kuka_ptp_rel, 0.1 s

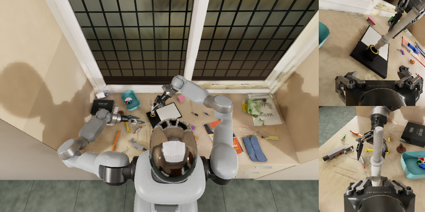R joints 8 77 -66 53 39 0 -67, 507 102 138, -28 64 -72, 91 40 1, 21. L joints 41 -31 23 -74 -63 27 54, 451 183 63, 16 -85 -50, -63 -48 61, 102. Camera -151 26 1309, 50 2 -86, 0 -100 -2

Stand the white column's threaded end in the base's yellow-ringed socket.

R: PTP_REL {A1 -0.29, A2 0.13, A3 -0.07, A4 -0.39, A5 -0.10, A6 0.39, A7 0.13}
R: GRIP(0.0)
